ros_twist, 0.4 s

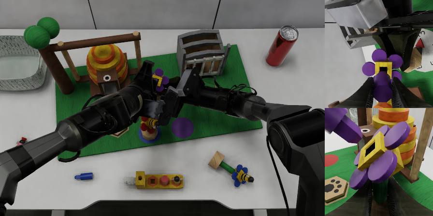R 407 12 124, 32 92 -22, 95 -33 1, 15. L 367 25 208, 66 -27 -70, -65 26 -71, 17. Camera -1 -8 889, 41 1 -91, 2 -100 0

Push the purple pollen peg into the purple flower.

right_twist: {linear: {x: 0.000, y: 0.000, z: 0.000}, angular: {x: 0.00, y: 0.00, z: 0.00}}
right_gripper: {position: 0.000}
left_twist: {linear: {x: 0.001, y: 0.001, z: 0.000}, angular: {x: 0.00, y: 0.00, z: 0.00}}
left_gripper: {position: 0.000}
